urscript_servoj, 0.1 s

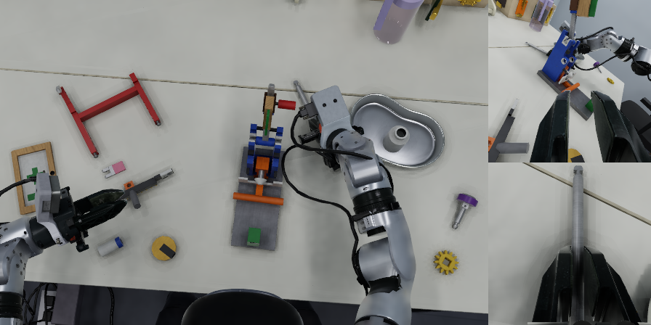R joints -60 -28 28 40 34 47 13, 431 -111 13, 64 31 -71, 44 -90 0, 10. L joints 6 68 8 5 -76 20 -71, 238 200 140, 46 -89 -2, -76 -40 51, 18. Camera 68 2 925, 29 1 -96, 5 -100 0
servoj([-1.0491, -0.4823, 0.4872, 0.6901, 0.5909, 0.8269, 0.2321]) # right
rq_move(224) # right
servoj([0.1081, 1.1789, 0.1402, 0.0887, -1.3326, 0.3566, -1.2411]) # left
rq_move(198) # left

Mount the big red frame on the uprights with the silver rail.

servoj([-1.0747, -0.5272, 0.4484, 0.5760, 0.6356, 0.9545, 0.1965]) # right
rq_move(255) # right
rq_move(199) # left
